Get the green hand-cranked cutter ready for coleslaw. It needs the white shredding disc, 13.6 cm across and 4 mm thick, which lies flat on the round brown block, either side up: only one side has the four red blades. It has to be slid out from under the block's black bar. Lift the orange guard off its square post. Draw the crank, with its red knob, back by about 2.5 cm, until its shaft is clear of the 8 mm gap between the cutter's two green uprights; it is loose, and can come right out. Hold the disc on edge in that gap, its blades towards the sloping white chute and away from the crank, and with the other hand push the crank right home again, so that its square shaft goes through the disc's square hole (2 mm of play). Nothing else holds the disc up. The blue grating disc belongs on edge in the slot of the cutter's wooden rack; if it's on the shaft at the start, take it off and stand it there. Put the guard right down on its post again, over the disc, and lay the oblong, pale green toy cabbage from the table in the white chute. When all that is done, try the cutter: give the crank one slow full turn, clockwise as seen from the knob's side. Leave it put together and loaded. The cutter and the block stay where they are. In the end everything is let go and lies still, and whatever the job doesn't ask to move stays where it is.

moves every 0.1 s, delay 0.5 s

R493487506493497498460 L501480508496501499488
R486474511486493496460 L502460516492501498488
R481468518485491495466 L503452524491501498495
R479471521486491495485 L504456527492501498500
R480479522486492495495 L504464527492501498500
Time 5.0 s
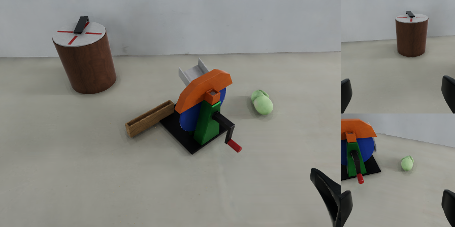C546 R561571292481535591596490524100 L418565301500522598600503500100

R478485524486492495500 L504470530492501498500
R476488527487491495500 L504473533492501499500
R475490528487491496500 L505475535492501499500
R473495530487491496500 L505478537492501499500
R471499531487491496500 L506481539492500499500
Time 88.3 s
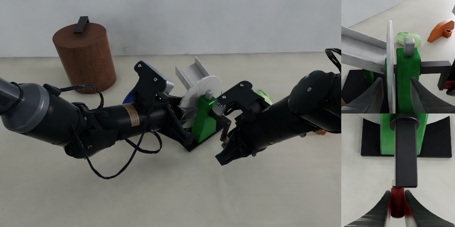C546 R531600324469589534576502565013 L508585340574536557561500421029

R500502497499500500509 L471479476
R500502496 L481483483
R507488491 L480477481500501500500
R513474486498501500500 L475470477
R523473487497505499500 L471468475
R532481491495510498500 L472471477
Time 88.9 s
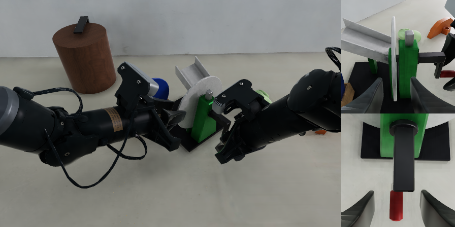C546 R530600324469588535575501566050 L501582335572537558563500422029

R534488497495512497500 L476477480
R537491502495515498500 L485487487
R540492507495517498500 L493497493
R533493506496514498500 L498502497
R534494507496514498500 L499503499
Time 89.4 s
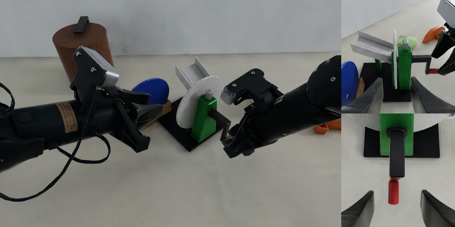C546 R534592322469588536578501563051 L490569327573535559563499422029

R538496508496516498500 L499502499
R533497507497514499500
R534500507497515499500
R538503508496516499500
R533504506496514499500
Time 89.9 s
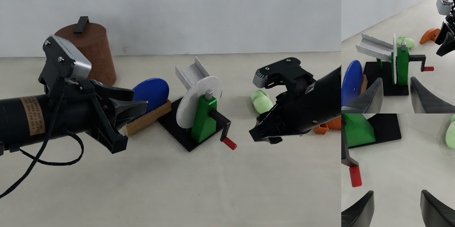C546 R548589324479591536589502545051 L486564323574535558562499422029

R534507507496515499500
R536510508496516499500
R532509506497514499500
R533510507498515499500
R533511508499515500500
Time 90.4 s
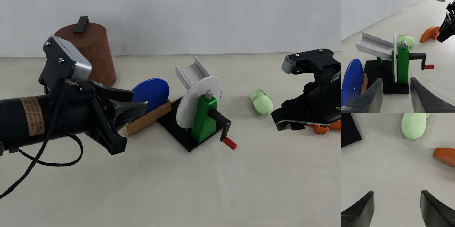C546 R562588328488592537597502525051 L485565323573536558562500422029

R533511510499514500500
R522507507500509499500
R519505506500508499500
R518505506500508499500
R518505506500508499500
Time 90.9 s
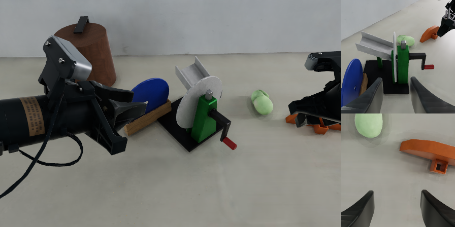C546 R574591331496594535600502504051 L485565323573536558562500422029

R516505505500506499500
R513504504500505500500
R512504503500505500500
R512503503500505500500
R511503503500505500500
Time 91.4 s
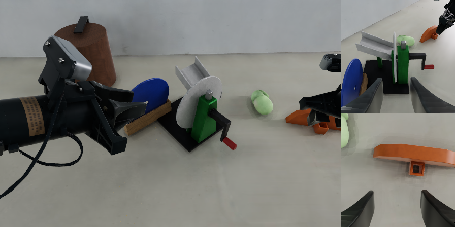C546 R582594334501594534599502490051 L485565323573536558562500422029

R511503503500504499500
R508502502500503499500
R506501501
R504500501
R504500501
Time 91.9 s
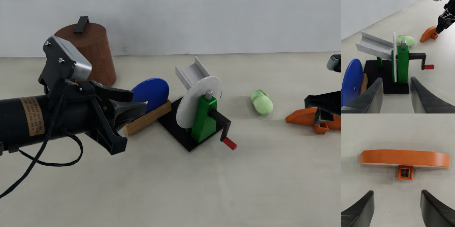C546 R587596335503594534599503483051 L485565323573536558562500422029

R504501501
R504501500
R503501500
hold
hold
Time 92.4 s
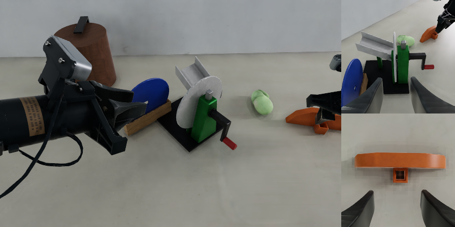C546 R588596336504594534598502481051 L485565323573536558562500422029

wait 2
R500510504
R501518508500499500500
R501518508
R500516507
R500514507
R499513507
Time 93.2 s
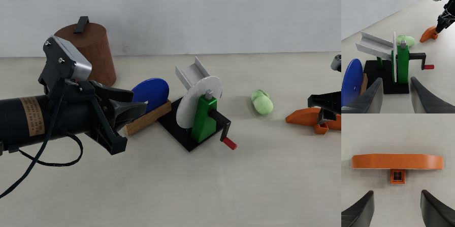C546 R589597336505594533598502480051 L485565323573536558562500422029

R499511506500499500500
R498508505
R498507504
R498508504
R497508504
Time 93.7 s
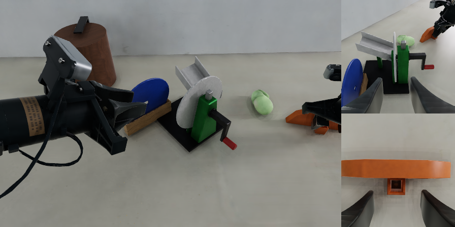C546 R590604338506594533598501481051 L485565323573536558562500422029

R497506504
R497503503
R497501502
R497500501
R496500501
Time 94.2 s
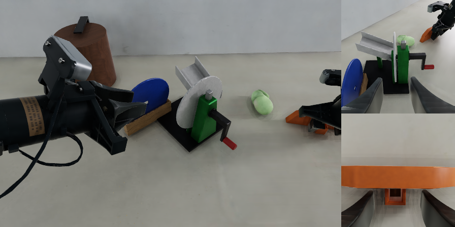C546 R591608340506594533598501481051 L485565323573536558562500422029

R496500501
R496500500
R497500500
hold
hold
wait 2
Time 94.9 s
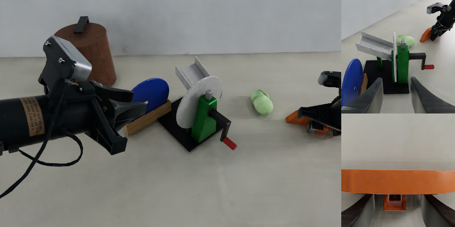C546 R591609340506594533598501481051 L485565323573536558562500422029

hold
R500500500500500500460
R500500500500500500460
R500500500500500500465
R500500500500500500480
R500500499500500500480
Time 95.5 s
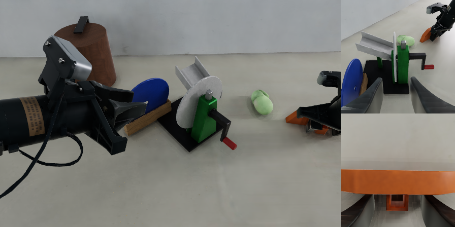C546 R590609340505594533598501481051 L485565323573536558562500422029

R500500500500500500480
hold
hold
hold
hold
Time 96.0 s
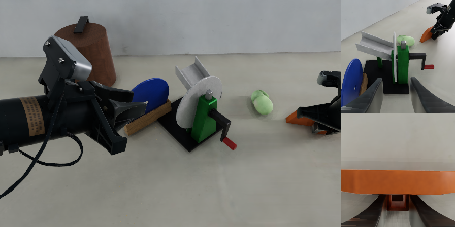C546 R590609340505594533598501481022 L485565323573536558562500422029

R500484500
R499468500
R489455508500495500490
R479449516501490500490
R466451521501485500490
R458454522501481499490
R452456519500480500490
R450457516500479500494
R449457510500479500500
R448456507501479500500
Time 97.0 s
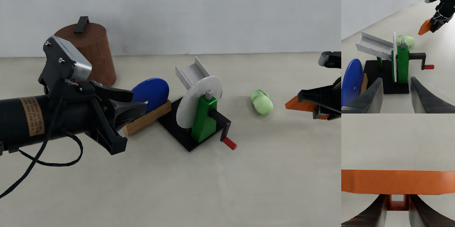C546 R586597344503594534599502488022 L485565323573536558562500422029

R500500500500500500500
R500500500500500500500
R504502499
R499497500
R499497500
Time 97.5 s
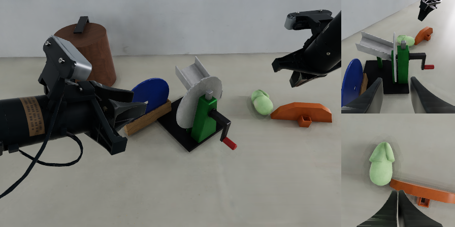C546 R566580353493593535599501517000 L485565323573536558562500422029

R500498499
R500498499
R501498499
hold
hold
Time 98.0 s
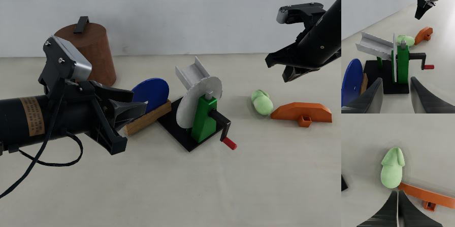C546 R564578353491593536598502520000 L485565323573536558562500422029

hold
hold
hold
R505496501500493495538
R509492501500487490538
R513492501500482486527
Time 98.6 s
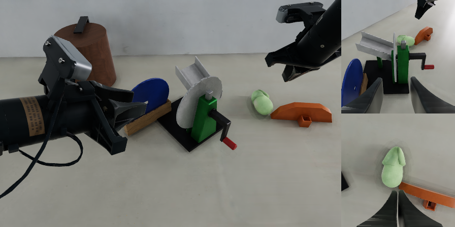C546 R564578353491593535598502520000 L485565323573536558562500422029

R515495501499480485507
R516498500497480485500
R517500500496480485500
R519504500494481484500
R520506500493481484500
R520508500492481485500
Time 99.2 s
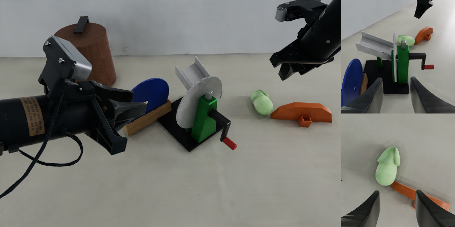C546 R566575354495594534594492533038 L485565323573536558562500422029

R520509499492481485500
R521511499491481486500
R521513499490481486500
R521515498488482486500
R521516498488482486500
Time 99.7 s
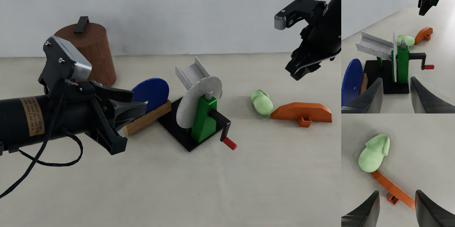C546 R572574355506595529577477559038 L485565323573536558562500422029

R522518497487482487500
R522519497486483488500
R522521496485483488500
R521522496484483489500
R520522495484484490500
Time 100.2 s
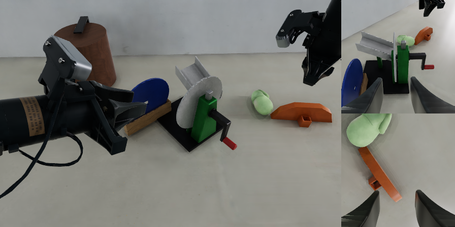C546 R579578356517596520554473580038 L485565323573536558562500422029

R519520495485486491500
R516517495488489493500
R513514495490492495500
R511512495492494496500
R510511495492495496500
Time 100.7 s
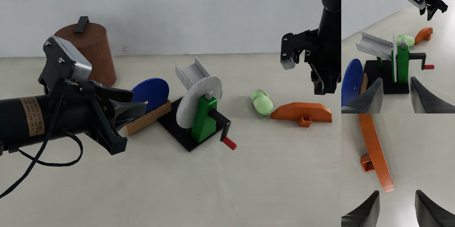C546 R586585356529595509528483595038 L485565323573536558562500422029

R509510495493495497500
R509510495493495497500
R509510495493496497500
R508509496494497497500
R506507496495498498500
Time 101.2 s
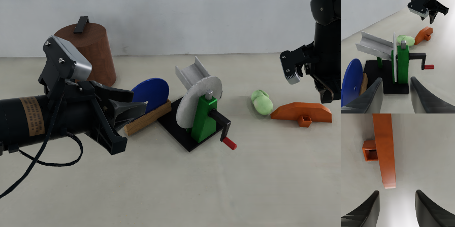C546 R590591356535593500513495599038 L485565323573536558562500422029

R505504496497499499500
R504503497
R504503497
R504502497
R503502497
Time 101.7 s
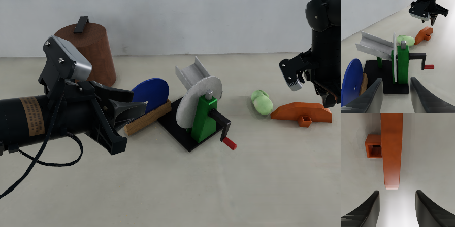C546 R592594355539592496507501600038 L485565323573536558562500422029

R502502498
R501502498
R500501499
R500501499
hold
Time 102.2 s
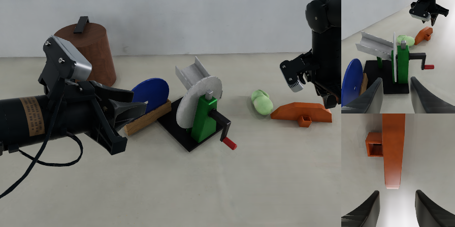C546 R593594355539592495506502600038 L485565323573536558562500422029

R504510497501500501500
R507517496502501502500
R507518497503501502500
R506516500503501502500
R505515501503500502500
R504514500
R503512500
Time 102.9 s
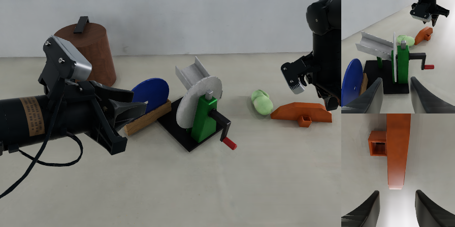C546 R594596353539592494507504600038 L485565323573536558562500422029

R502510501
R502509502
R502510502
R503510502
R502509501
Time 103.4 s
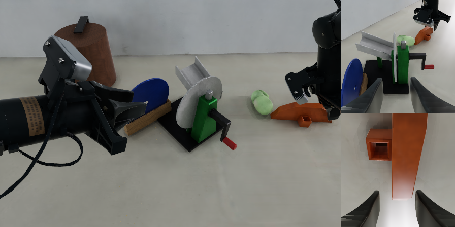C546 R597602352537593495507502600038 L485565323573536558562500422029

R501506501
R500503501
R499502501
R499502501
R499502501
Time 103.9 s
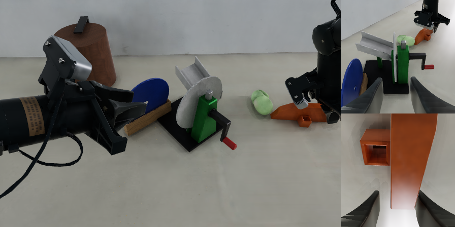C546 R598605352537593496506502600038 L485565323573536558562500422029

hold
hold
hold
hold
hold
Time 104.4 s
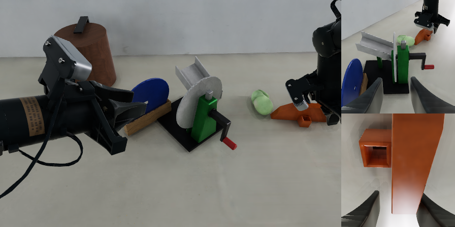C546 R598606352537593496507502600038 L485565323573536558562500422029

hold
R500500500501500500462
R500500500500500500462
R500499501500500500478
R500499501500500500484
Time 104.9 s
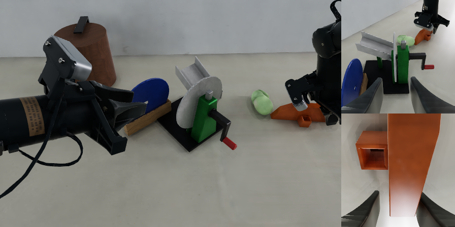C546 R598607353537593497507501600038 L485565323573536558562500422029

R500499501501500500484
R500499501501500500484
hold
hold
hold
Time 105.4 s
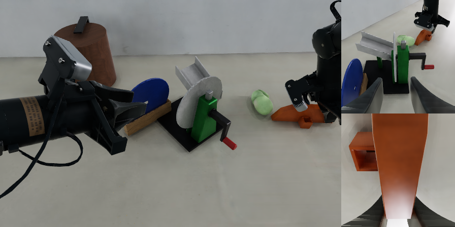C546 R598607352537593496507501600018 L485565323573536558562500422029

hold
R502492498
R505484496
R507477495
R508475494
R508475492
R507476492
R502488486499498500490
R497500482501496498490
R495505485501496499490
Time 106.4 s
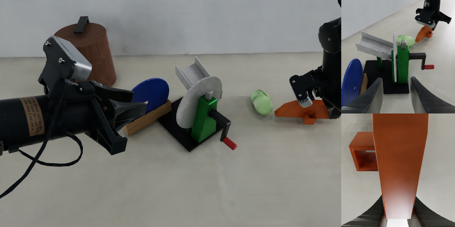C546 R600602352537593498507499600018 L485565323573536558562500422029

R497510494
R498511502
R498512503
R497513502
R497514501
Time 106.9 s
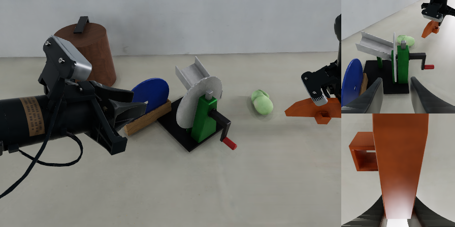C546 R602597346538592497505501600018 L485565323573536558562500422029

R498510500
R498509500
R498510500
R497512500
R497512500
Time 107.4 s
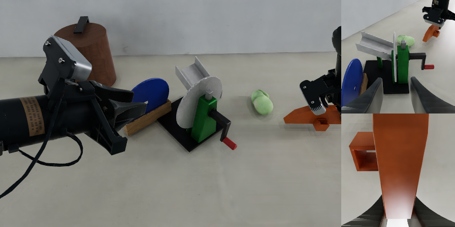C546 R602601346539592500504498600018 L485565323573536558562500422029

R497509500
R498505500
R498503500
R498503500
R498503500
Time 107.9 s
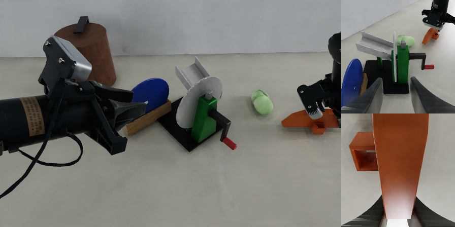C546 R602604346539592500504498600018 L485565323573536558562500422029

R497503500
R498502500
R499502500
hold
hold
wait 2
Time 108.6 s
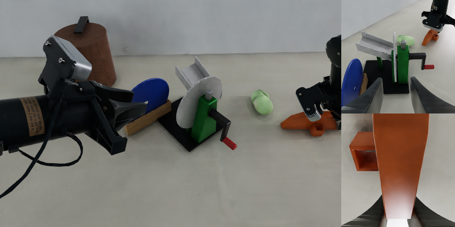C546 R602606346539592500504499600018 L485565323573536558562500422029

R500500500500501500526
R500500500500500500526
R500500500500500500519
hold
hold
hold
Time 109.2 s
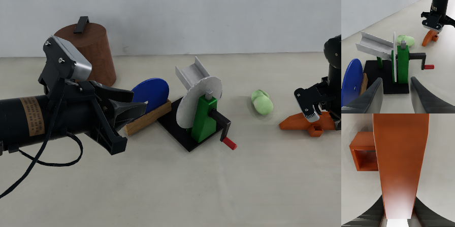C546 R601606346539592500503499600021 L485565323573536558562500422029

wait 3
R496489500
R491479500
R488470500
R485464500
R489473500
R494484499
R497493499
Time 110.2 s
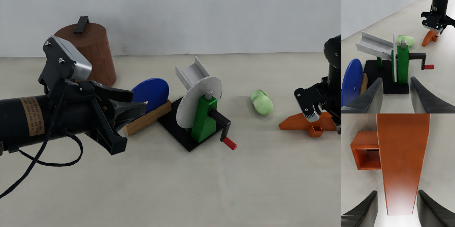C546 R601606346539592500503499600042 L485565323573536558562500422029

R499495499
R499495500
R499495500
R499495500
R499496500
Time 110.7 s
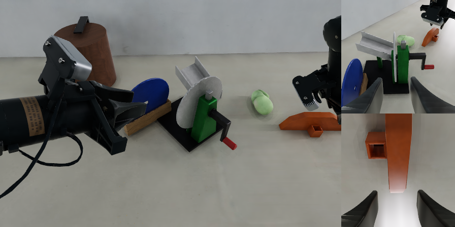C546 R597597346539592500503499600042 L485565323573536558562500422029

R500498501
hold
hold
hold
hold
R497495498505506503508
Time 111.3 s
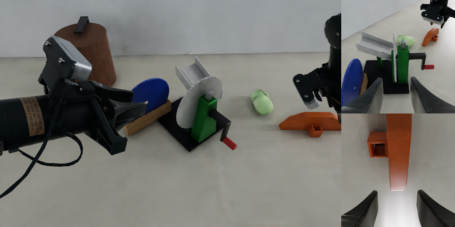C546 R597596346539592500503499600042 L485565323573536558562500422029

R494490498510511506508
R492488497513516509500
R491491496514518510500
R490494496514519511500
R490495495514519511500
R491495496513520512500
